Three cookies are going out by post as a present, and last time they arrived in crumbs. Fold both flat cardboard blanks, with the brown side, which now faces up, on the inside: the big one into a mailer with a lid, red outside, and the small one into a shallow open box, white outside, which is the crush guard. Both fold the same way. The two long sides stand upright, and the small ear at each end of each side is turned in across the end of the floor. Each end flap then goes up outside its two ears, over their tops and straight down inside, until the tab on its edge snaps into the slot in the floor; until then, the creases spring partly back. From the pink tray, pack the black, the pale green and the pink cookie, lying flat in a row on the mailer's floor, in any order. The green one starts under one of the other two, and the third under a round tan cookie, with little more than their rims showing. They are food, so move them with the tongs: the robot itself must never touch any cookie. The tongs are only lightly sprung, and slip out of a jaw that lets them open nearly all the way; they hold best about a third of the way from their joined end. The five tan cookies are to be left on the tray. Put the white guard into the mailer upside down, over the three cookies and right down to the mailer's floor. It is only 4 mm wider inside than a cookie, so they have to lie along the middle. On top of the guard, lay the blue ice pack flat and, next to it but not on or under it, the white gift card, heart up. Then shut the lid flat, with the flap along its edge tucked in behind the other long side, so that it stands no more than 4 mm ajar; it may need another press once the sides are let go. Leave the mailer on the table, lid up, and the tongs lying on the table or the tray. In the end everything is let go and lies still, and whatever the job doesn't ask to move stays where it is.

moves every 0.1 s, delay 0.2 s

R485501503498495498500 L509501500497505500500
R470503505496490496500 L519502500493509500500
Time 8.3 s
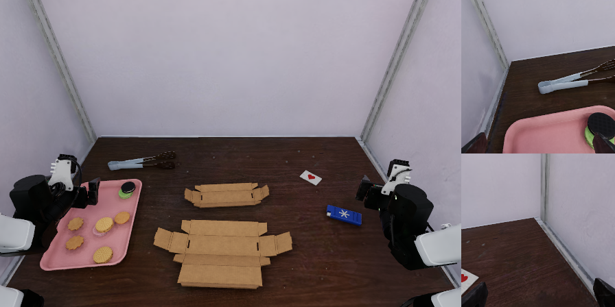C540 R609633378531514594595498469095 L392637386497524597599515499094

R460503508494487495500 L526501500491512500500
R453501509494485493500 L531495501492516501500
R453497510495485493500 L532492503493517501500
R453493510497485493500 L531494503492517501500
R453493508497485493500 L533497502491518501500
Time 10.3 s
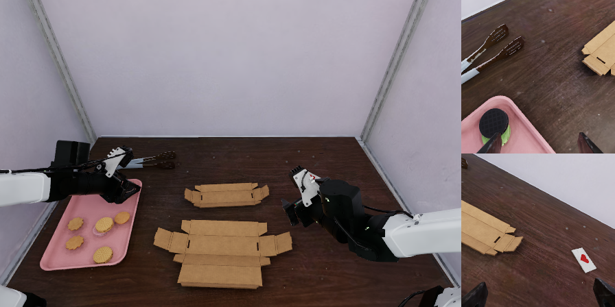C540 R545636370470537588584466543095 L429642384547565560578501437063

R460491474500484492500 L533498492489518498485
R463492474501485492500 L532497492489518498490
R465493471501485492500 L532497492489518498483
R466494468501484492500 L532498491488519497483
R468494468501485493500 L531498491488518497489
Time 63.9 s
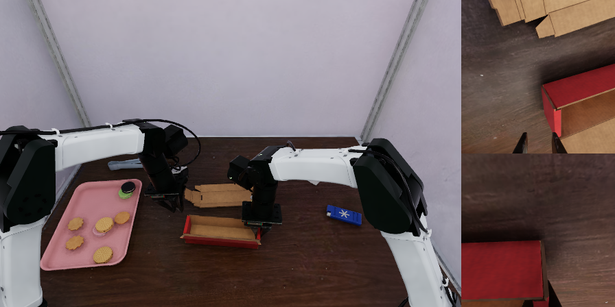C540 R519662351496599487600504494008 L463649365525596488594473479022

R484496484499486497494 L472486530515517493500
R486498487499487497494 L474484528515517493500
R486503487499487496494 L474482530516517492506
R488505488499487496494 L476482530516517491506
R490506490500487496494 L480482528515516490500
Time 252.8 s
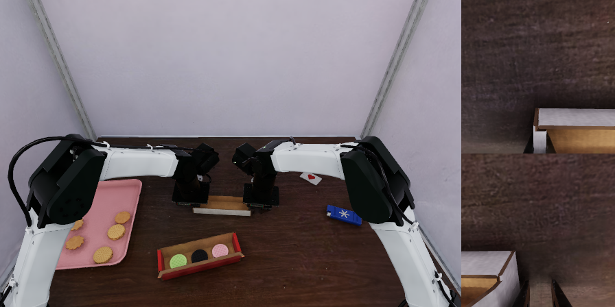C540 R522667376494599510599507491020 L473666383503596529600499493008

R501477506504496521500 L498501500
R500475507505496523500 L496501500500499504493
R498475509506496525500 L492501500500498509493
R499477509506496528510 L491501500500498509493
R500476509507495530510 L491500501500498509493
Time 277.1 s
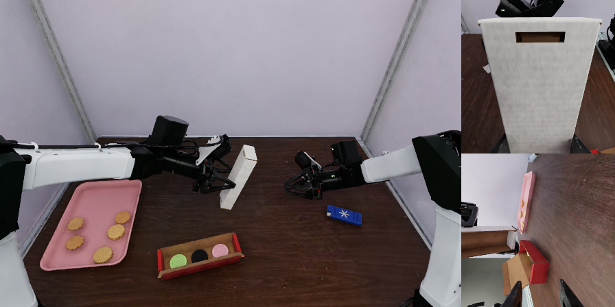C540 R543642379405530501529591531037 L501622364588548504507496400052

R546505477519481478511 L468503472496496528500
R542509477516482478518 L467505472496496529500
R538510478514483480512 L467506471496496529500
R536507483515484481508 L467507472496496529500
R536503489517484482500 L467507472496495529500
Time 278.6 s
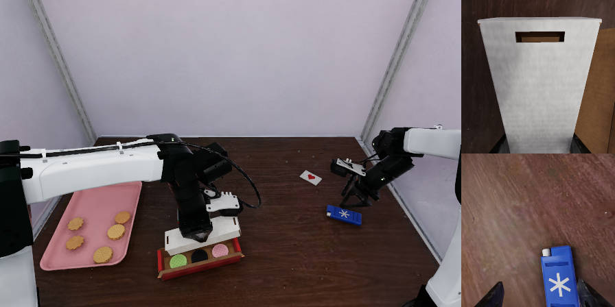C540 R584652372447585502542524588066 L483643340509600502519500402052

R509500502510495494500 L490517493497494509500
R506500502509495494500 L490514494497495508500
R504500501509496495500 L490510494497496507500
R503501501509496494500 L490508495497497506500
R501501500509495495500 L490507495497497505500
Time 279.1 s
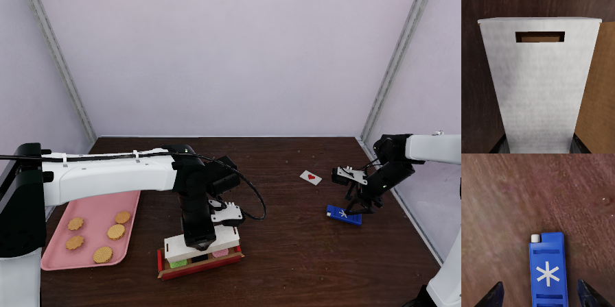C540 R587656372455589506538514592066 L483646339504600503522502402052

R500500501509495495500 L491507495497497505500
R500500502509495495500 L492507495497497505500
R499499502508495495500 L493505495497498504500
R497495502506496497500 L494503497498499503500
R496493502505497498500 L496501498
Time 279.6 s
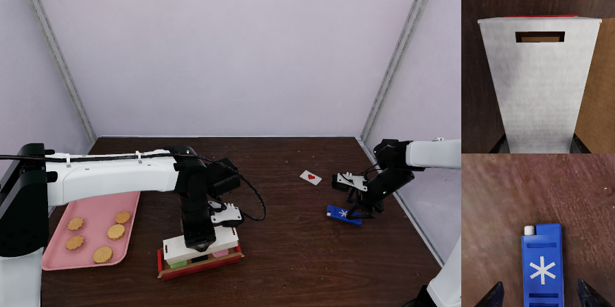C540 R590660372460591510536506593066 L482648338502600502524501403052

R496491501504498499500 L498499499
R496491499503498500500
R496491498503498500500
R495491498502498500500 L502498500
R496492498502498500500 L502498500
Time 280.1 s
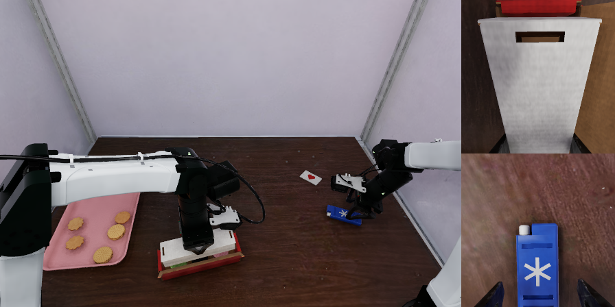C540 R590660373462592512535502594066 L480648338499600500525500403052

R497495499 L502498501
R499499498 L501498501
R500501498 L501498501
R500501498 L501498501
R500501498 L501498501
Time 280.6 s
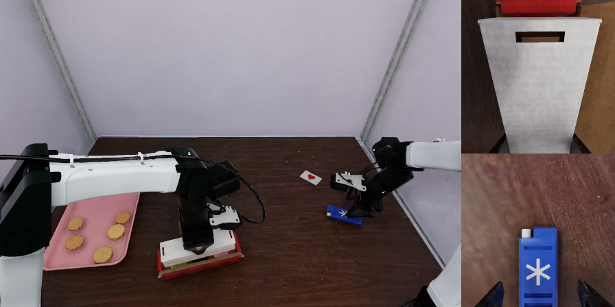C540 R589658373462592514533499594066 L480648338499600500525500403052

L501498501
L502498500
L501498501
L501499501
L501498501
L501499500
L501499500
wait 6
R498512501500504501500 L501501500499500504500
R496524502500508501500 L501503500498500508500
R496527502500507501490 L501503501498499507500
R497525503500506500490 L499507500498499507500
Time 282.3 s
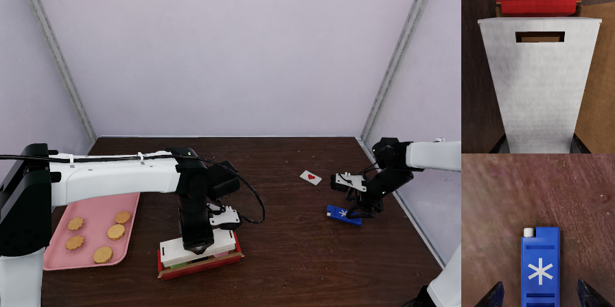C540 R589659372462592514533500594066 L481648338499600500525500403052

R498515507501504500493 L494509498497499507500
R499509506502504500500 L495507498498499505500
R499506504501503500500 L497512499498499504500
R499506501 L498517500498499504500
R499505501 L499521500498499503500
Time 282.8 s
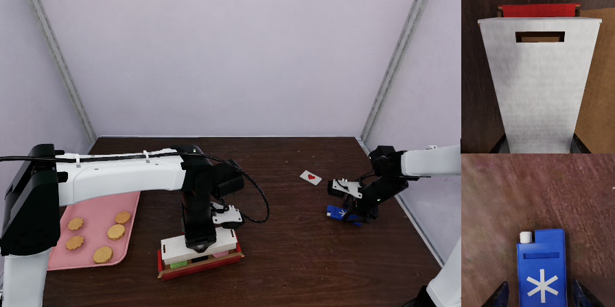C540 R588665372462591515537499593057 L481647338496600500524501403052

R499505501 L499522500499499503500
R499505500 L499523499
R500504500 L499525499
R501503499 L499522500
R501501500 L499518500
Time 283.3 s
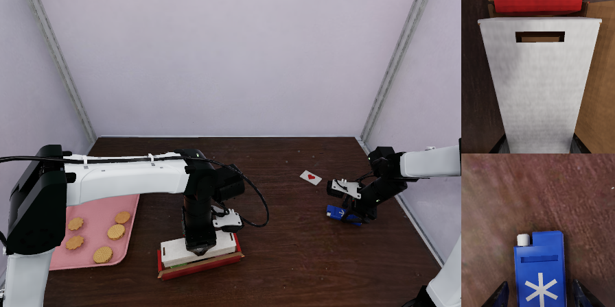C540 R588666373462591516538499592057 L481651338494600499524500403052

L499513500499499501514
L499511500
L498511499
L498511498499499502490
L498510498499499502489
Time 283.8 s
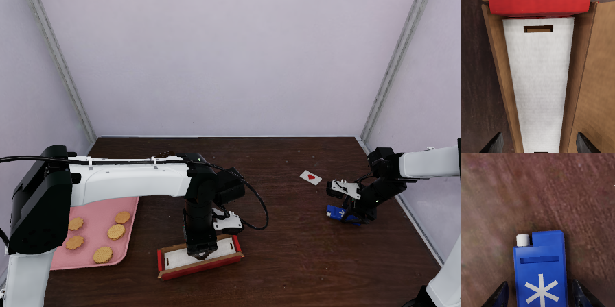C540 R588666373463591516539500592057 L481653338494600499524500403065

L498508499499499502492
L500504500
hold
hold
hold
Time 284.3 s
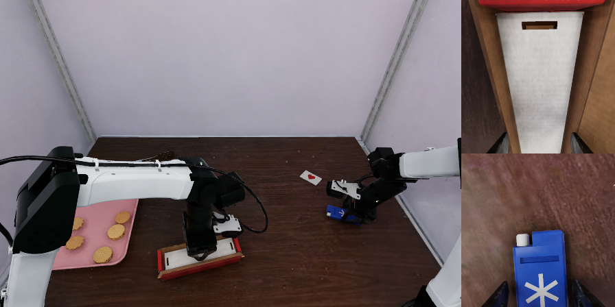C540 R588666373463591516539500592057 L480656338492600498525500403055

hold
L500494500
L501491500
L501488501
L502488501
L501485501
L501484500
L500483500
L500482500
L499485500
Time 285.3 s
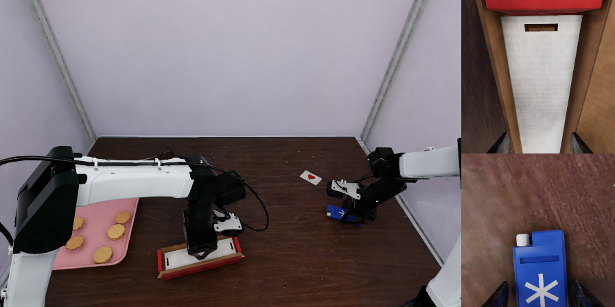C540 R588666373463591516539500592057 L481654338492600498525500403055

L499487500
L499488500
L500488500
L501488500
L501488500
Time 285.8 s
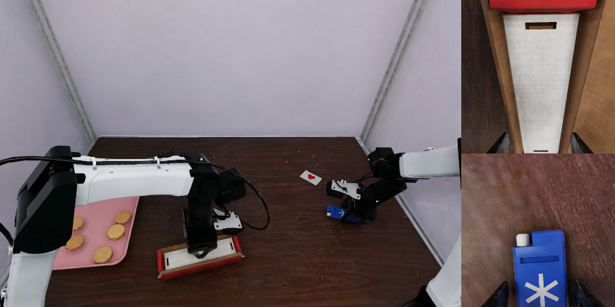C540 R588666373463591516539500592057 L480653338491600498525500403055

L501490500
L500492500
L500494500
L500495500
L501495501
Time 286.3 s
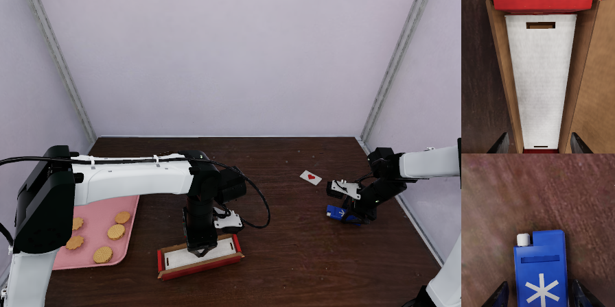C540 R588666372463591516539500592057 L480652338491600498525500403055

L501496500
L501497500
hold
hold
hold
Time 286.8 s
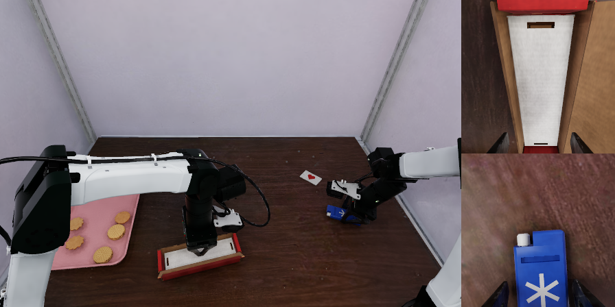C540 R588666372463591516539500592057 L481650338492600498525500403055

hold
R500500500500500500485 L495487499504501495500
R500500500500500500485 L490473498507502491500
R500500500500500500490 L487464497510503487500
L487460493512503485482
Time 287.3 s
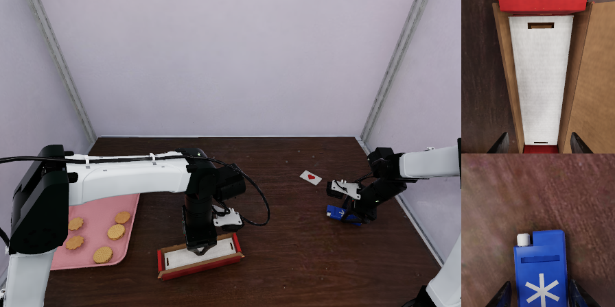C540 R588666372463591516539500592048 L480649338493600499525501403055

L488466489512504485482
L490476487511505488488
L494488478511505488476
L499496471512504487476
L500503467511503488484
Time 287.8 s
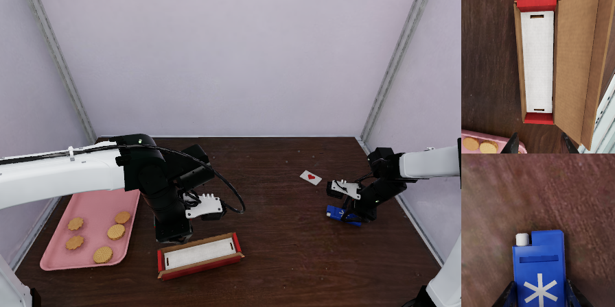C540 R588666372463591516539500592044 L473631332513598513523509403033

R499485500 L505504467511501486485
R497470500 L508505470512499485486
R496455500 L508509470512498485494
R496458502 L509509482509497488500
R483461497503498500500 L512515486509496487500
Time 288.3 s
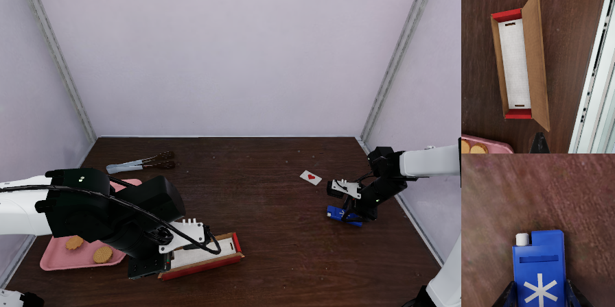C540 R588664372463592514539502592044 L470629316528593523516519403000

R471470491502496500500 L514522490510496486500
R460473487500495500500 L513531484512497485500
R470476492501497500500 L513522489509498487500
R471478495502498501500 L518521502509496484500
R469482495503498501500 L522525513510495482500
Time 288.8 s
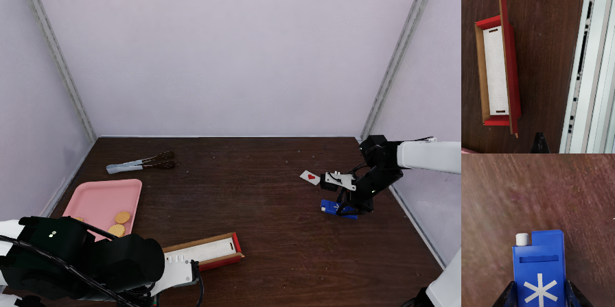C540 R579655369462592511532502595044 L469636305540587530515527405000

R461485492503497501500 L521537515512497482500
R466485494504497501500 L519529511510498485500
R466485496504498501500 L520511508507499487500
R466485498505499501500 L520498506505499489500
R459485497505497501500 L515498505504500493500
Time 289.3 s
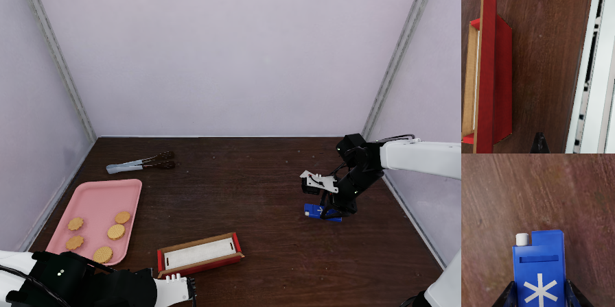C540 R566653365462592505523504597044 L471648306550578539521533408000

R464484500506498502500 L509503504504500497500
R464484502506498503500 L506505504503500499500
R463486503505499503500 L504506503
R456486501505497503500 L502505502
R462488502505497503500 L501502501
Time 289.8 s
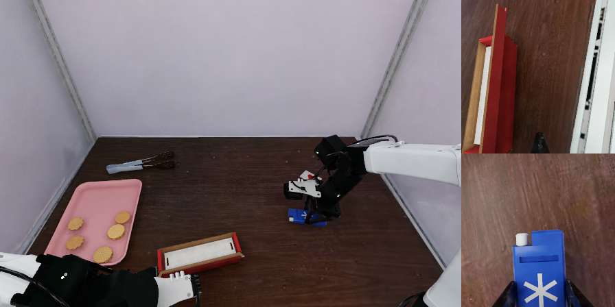C540 R553652360462593503516504599044 L475646307555573541524533409000

R463492500504498502500
R463494500503498502500
R455492499503497502500
R461492500503497503500
R462492500503498503500
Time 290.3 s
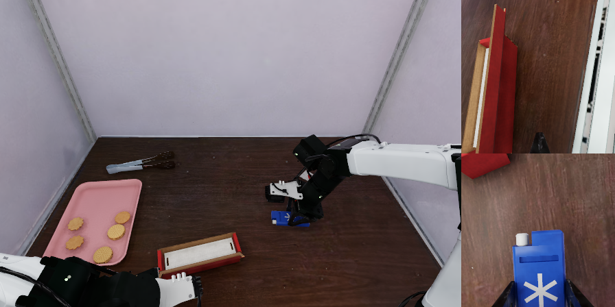C540 R540650357462592501508502600044 L476647308556572542524534409000

R462492499503498502500
R454491498503497502500
R461491497503497502500
R463492496502497502500
R464493496501498502500
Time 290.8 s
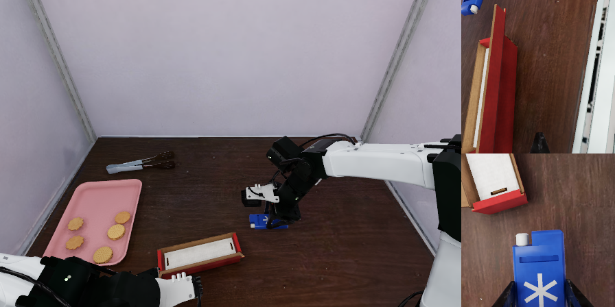C540 R524649354461592499499501600044 L476647308556572542524534409000

R456492495501496502500
R463493494501497502500
R464493492501497501500
R464493492501497501500
R457492493501496501500
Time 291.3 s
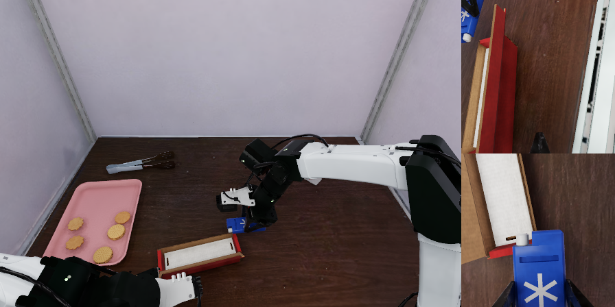C540 R510648351460592496491501600044 L476647308556572542524534409000

R465493493501497501500
R466494491500497501500
R466493491500497500500
R457491492501496501500
R465493492501497501500
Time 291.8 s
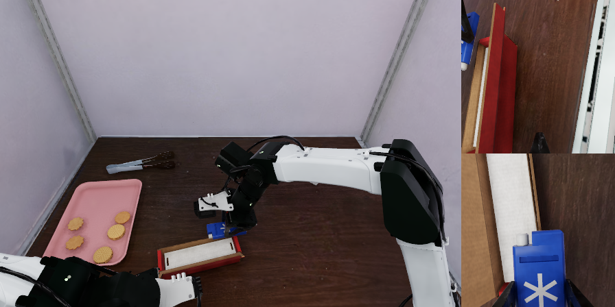C540 R497648348461592493484501599044 L475647308555572542523535409000

R467496488500497500500
R468497488499497500500
R462495489500497501500
R468496489
R478501484
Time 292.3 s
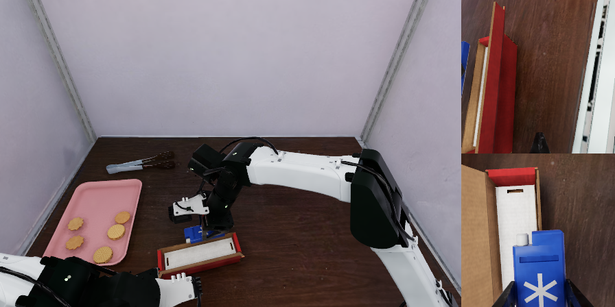C540 R482647345461592491476500597044 L475647308555572542523535409000

R485503485
R486503487
R485503490
R485501493501502502500
R486499495501502503500
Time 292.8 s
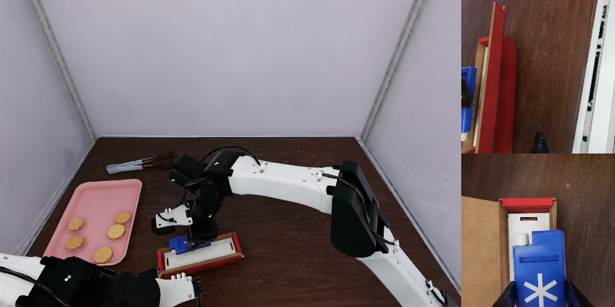C540 R475650339463592488473502596044 L475647308555572542523535409000

R488498497502502504500
R489498497502503504500
R490499496502503504500
R491502494501502503500
R493500496501502503500
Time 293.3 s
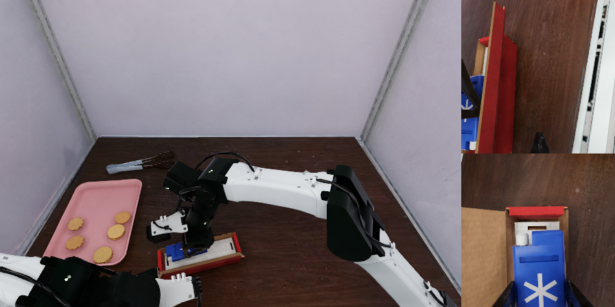C540 R473652336464592488473502596044 L475647308555572542523535409000

R493497498501502503500
R494496500502502503500
R495496500501502503500
R495496501501502503500
R495496500501502503500
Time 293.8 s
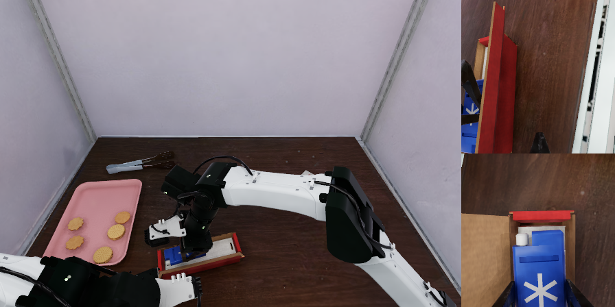C540 R472653335464592488473502596044 L475647308555572542523535409000

R496495500501502503500
R496494500501501503500
R497492500
R498490501
R499490501
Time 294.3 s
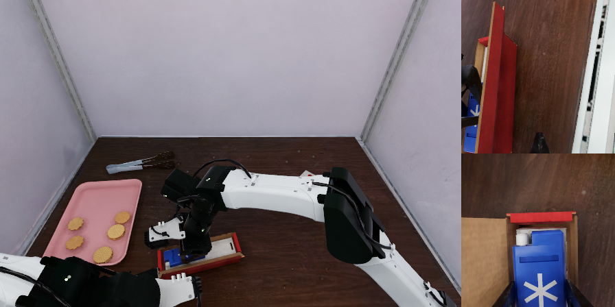C540 R471655334463592489475502597044 L475647308555572542523534409000

R500491501
R500491501
R500494501
R500497500
R501500500
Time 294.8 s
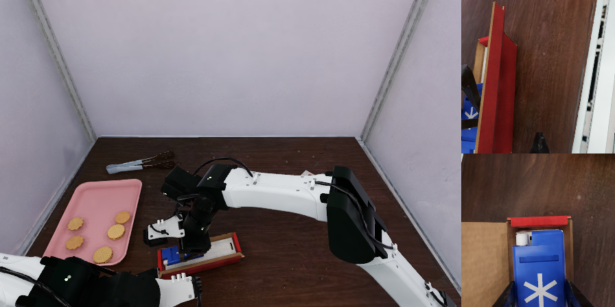C540 R471653335461591490475500597044 L475647308555572542523534409000

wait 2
R501503500
R501505499
R501505499
R501505499
R500506500
R499508500
R499510500
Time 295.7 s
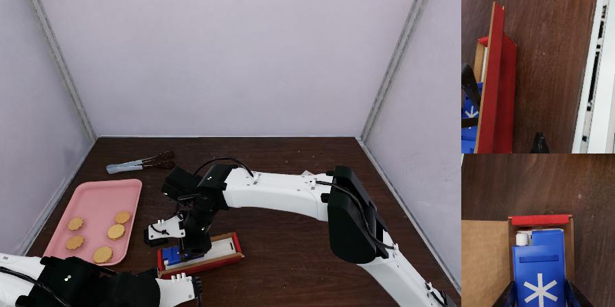C540 R471653334461592489475501597044 L475647308555572542523534409000

R498511500
R498511501
R498512501
R498510501
R498508500
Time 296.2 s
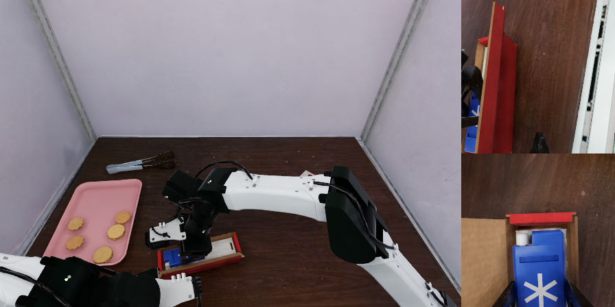C540 R471656334461592489475501597044 L475647308555572542523534409000

R498506500501499500504
R499506500
R499506500
R500506500
R500506500
